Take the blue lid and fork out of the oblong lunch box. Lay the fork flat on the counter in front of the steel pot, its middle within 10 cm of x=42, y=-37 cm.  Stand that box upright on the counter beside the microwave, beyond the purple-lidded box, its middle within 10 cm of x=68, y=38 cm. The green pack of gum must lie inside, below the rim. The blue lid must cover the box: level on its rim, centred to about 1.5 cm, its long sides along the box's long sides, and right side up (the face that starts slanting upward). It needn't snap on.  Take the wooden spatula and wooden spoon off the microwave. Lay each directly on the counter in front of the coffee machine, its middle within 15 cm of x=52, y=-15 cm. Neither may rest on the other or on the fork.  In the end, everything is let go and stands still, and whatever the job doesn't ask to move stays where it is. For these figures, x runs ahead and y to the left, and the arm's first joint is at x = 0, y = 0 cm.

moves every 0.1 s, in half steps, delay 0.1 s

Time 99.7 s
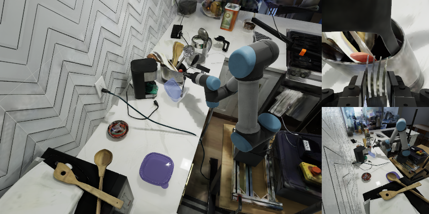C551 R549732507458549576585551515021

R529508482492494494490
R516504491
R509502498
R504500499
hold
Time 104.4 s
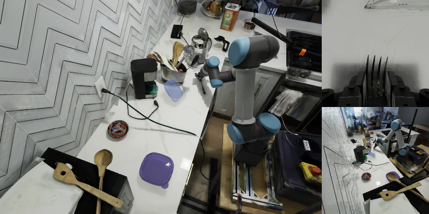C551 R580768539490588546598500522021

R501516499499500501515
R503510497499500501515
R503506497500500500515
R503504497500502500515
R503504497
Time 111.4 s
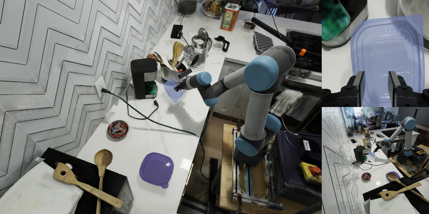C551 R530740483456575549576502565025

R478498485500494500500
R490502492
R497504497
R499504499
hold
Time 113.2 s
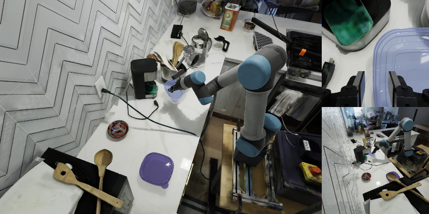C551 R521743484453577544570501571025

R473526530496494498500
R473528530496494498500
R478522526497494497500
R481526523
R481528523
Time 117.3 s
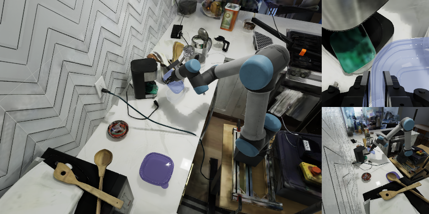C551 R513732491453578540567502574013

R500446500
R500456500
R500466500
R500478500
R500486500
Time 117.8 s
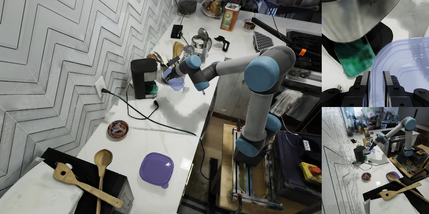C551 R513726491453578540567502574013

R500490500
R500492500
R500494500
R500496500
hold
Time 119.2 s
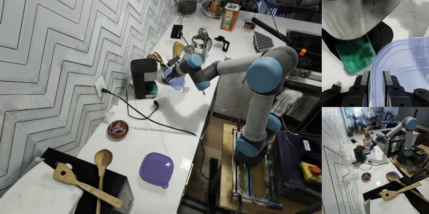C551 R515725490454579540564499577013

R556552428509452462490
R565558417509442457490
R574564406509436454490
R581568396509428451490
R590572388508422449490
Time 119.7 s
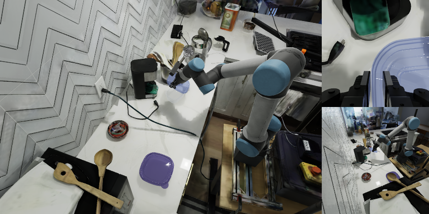C551 R523732479461586533540484590013

R596574383507418448490
R603576379504414448490
R606576376502412449490
R609574376499410452490
R609572376498410456490
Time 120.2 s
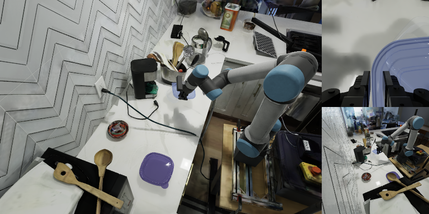C551 R537743463473594522494476597013

R607568380495412459490
R606564385493416463490
R600558393493420466490
R594552401491426470490
R585546412491434473490
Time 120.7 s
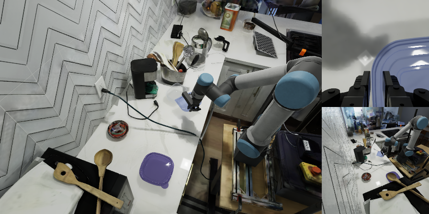C551 R552752445486598510448484584013

R574540424491444478490
R561532439492456483490
R545524454494468487490
R531518469496478493490
R519512480497488494490
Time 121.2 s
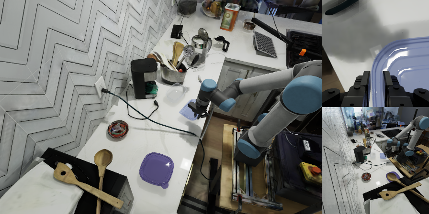C551 R562757435494600504426493567013

R510508488499494496490
R507506493
R506506495
R504504496
R504504496
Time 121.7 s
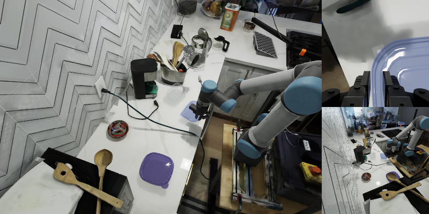C551 R563758434496600503424495565013

R503504497
R503504497
hold
hold
hold
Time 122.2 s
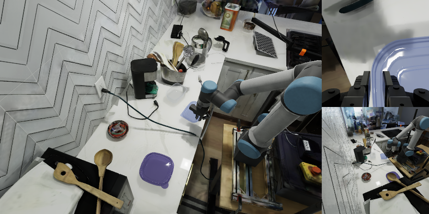C551 R564758433497600503424496564013

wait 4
R499510501
R499522501
R499534501
R500542500
R500546500
R500548500
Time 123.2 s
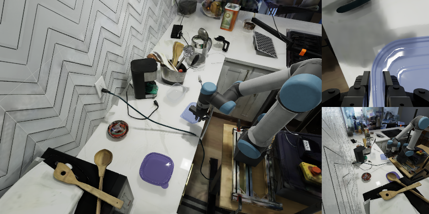C551 R564762433497600503424495564013

R500544500
R500538500
R501532499
R501522499499500501514
R501514499499500501512
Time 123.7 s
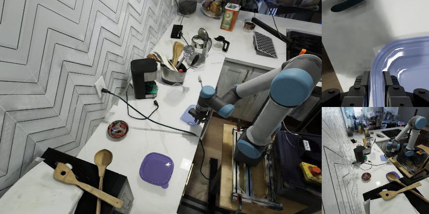C551 R564768434497600503424495564013

R500508500499500501512
R500504500500500500512
R500502500500500500511
hold
hold
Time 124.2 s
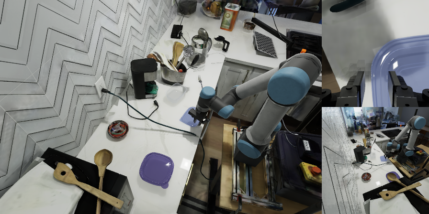C551 R564769433496600503423495564025

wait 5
R500488500
R501476499
R501464499
R500456500
R499452501
R499456501
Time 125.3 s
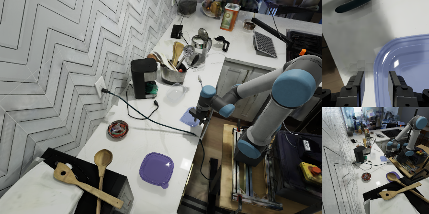C551 R564766433496600502423496564025

R497456503501500501540
R497454503501500501540
R497458503501500501540
R497466503501500501540
R497476503500500500540
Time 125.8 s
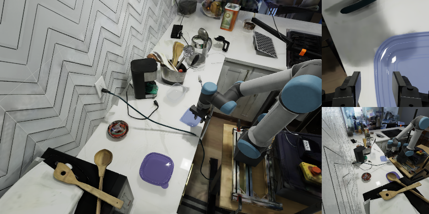C551 R564760433496600503423496564039

R497484503500500500539
R497490503500500500525
R497494503501500501520
R497494503501500501516
R497496503501500501506
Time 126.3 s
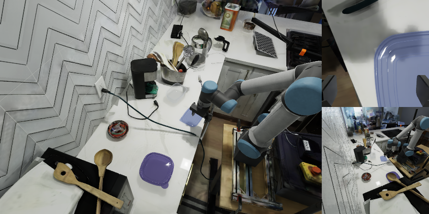C551 R564758433497600502423496564082

R497496503
hold
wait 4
R493500507501502501500
R472496526504512507500
R439490555508524515500
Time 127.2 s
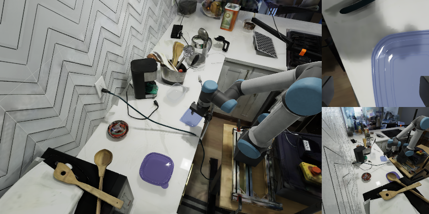C551 R564757433496600503424494564085

R401484590512540525500
R364478624515554538500
R334474654516566547500
R314470675516576559500
R353478639511560547500
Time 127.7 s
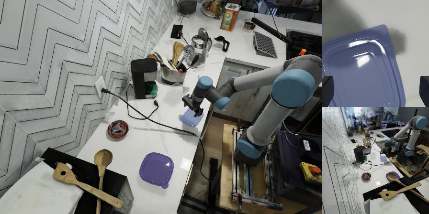C551 R548754448483598512441480578085

R346478646510562553500
R344480650507564558500
R337482660505568565500
R335484661502568571500
R349488652500564571500
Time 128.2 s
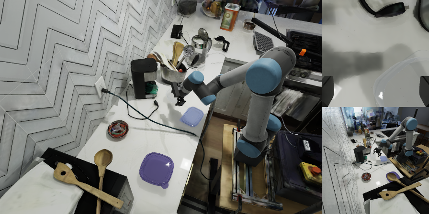C551 R523750471462588528480463591085

R369492633496556566500
R396496606495544556500
R427500577495532542500
R455502549496520528500
R475504529498512515500
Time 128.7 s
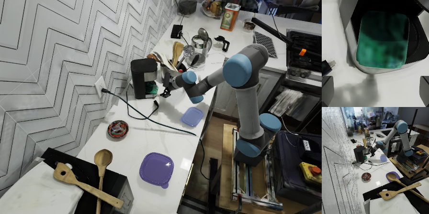C551 R504749490445573540517463591085

R488506514498506507500
R495506507
R498506504
R500506503
R501506501
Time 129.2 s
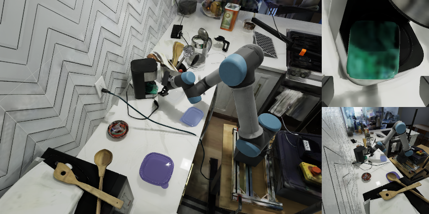C551 R502749492443570542523465591085

R501504501
hold
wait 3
R492508500500504500500
R483516499500508500500
R476520500500510500500
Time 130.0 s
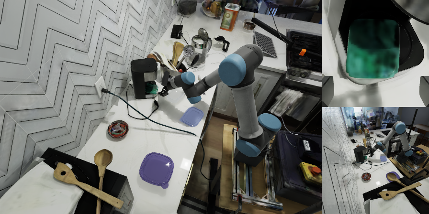C551 R502750493443571542523465591085

R471526504501508501500
R470528509501506501500
R471530513
R471532516
R469534517
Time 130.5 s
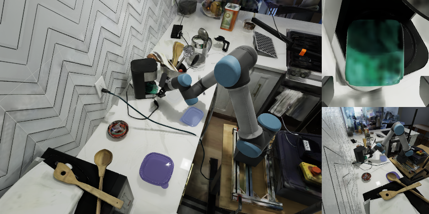C551 R498753494445571544527465590085

R477526513
R480522510
R483518508
R486512505500500500460
R490508501500500500460
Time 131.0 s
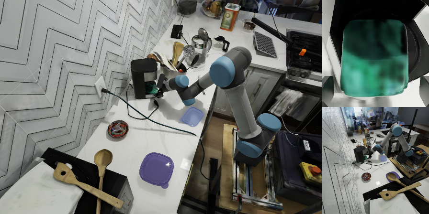C551 R495758496445570544527465590085

R492504500500500500460
R496502498
R497500497500500500460
R497502497500500500460
R499500496500500500460
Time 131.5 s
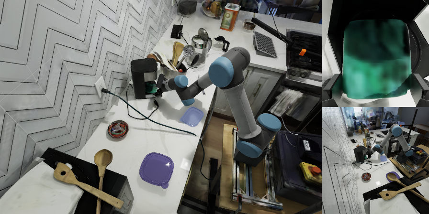C551 R494758497445570544527465590067

R499500496500500500460
hold
hold
hold
hold
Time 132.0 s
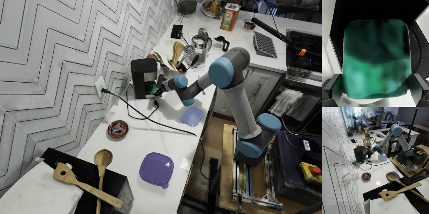C551 R494758497445570544527465590067

R500488500
R501476501
R501476501
R507468496
R513466491
R519464485
R525462483
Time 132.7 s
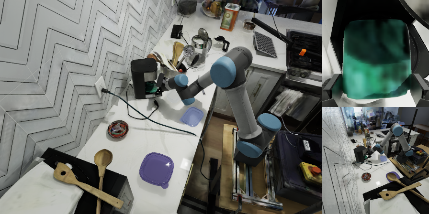C551 R495755496445571544527465590067

R526460481
R528460480
R525466486
R525466486
R525464486
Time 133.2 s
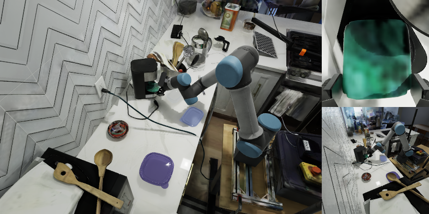C551 R498750493445571544527465590067

R526462484
R528460483
R529460482
R529460482
R525466486
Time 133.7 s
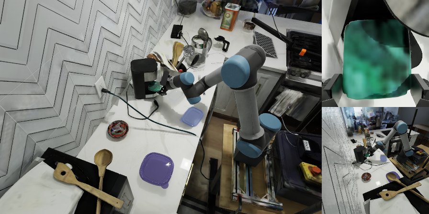C551 R502745490445571544527465590067

R519474491
R513482496
R508488500
R506492500
R504494502
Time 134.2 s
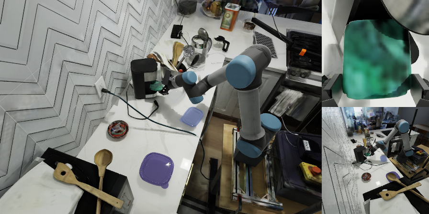C551 R504742488445571544527465590067

R501496501
hold
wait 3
R500502503500498497490
R504504507502494490490
R509508513504486478490
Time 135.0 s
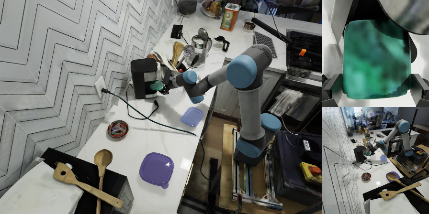C551 R505742488445571544527465590067

R519508521506476465490
R529506525508466452490
R538502527507458442490
R548498526506450435490
R558492523503444432490
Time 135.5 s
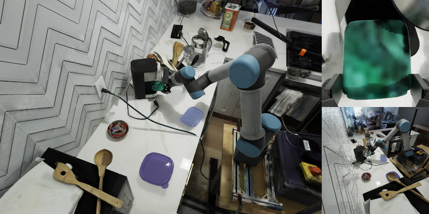C551 R508743491454579539507459591066

R564486517500440432490
R568482509497440438490
R565478503495444445490
R557478500494452454490
R545480499496464466490
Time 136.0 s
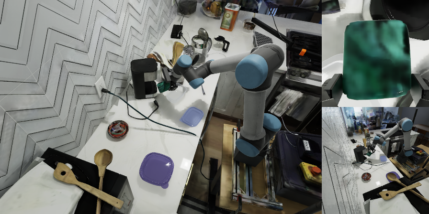C551 R517742493473592528467464587066

R530484500497476479490
R517488501499486487490
R510492502500494494490
R504494502
R503494503
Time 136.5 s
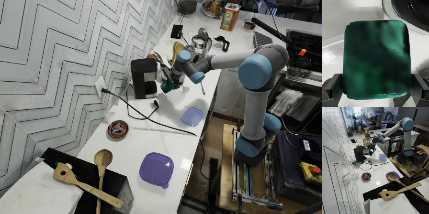C551 R521741492481595523452470582066

R500496503
R500496503
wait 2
R508500503499496496490
R527506508494486481490
R552508512487472465490
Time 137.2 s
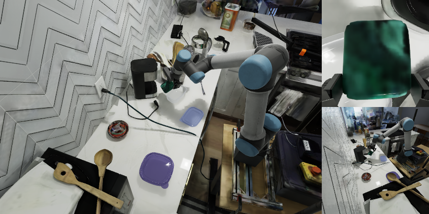C551 R522740493481595523451470582066

R574508513479458454490
R584506512475452449490
R578504508475456455490
R556504505482468468490
R537504502487480480490
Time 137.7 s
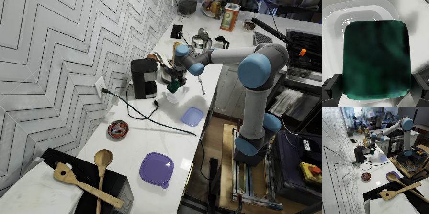C551 R532740495499599513432490573066

R520506501493490490490
R510506499496496496490
R504506499
R501506499
R501506499
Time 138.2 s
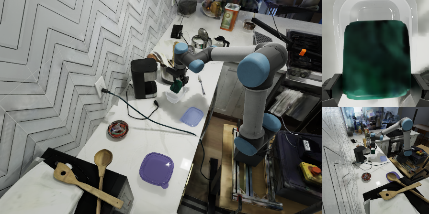C551 R535740495504599509427497568066

R499506499
R499504499
hold
hold
hold
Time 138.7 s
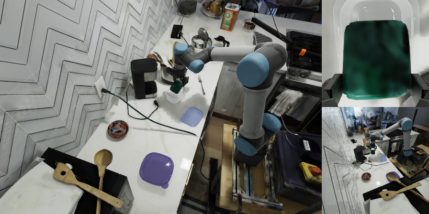C551 R535741495504600509427497568066

hold
R499510501
R497522503500502500490
R498530504
R499538501
R500544500
R500548500
R501550499
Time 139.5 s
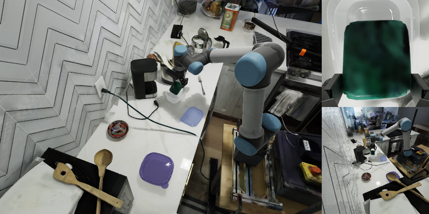C551 R534745496504600509428497569066

R501544499
R501546499
R503546497
R503548497
R503550497
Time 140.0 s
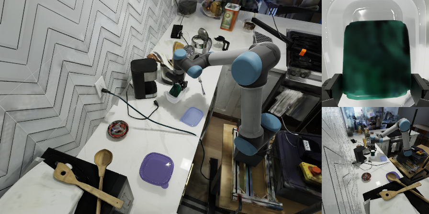C551 R534751496504600509428497569066

R503546497
R501540499
R501534499
R501526499499500499514
R503518497499500499509
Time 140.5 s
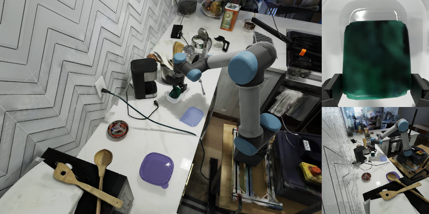C551 R534758496504600509428497569066

R503510497499500499509
R503508497499500499509
R503506497499500499509
R503506497
R503504497
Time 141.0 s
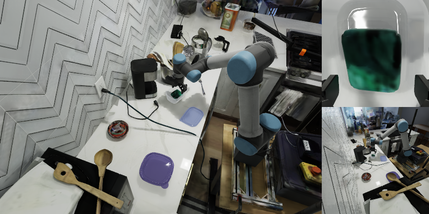C551 R534759496504600508428497569075

hold
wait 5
R500486500
R499474499
R497462497
R496452498
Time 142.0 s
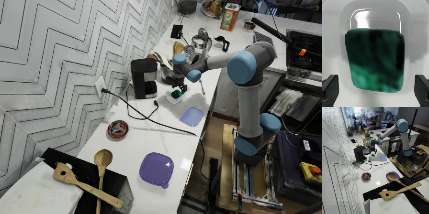C551 R535759495505600508428498569075

R494446500
R494452500
R499460490503500506460
R504468480504498510460
R508474471505498512460
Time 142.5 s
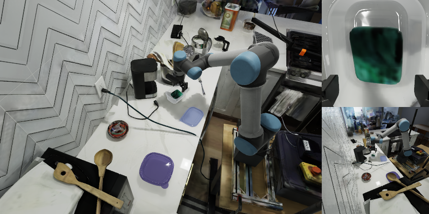C551 R535753494505600508428498569075

R513478467505496514490
R514482465505496514462
R514484468505496514475
R513486472504496513489
R511486476502496511494
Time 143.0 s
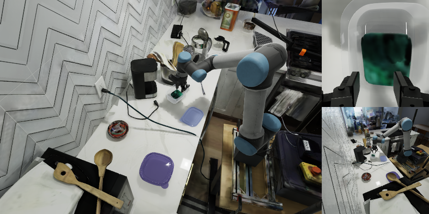C551 R537751489499600510427492568034

R510488478504496510500
R509488481502496509500
R508488482502498509500
R508488482502498509500
R508490485502498509500
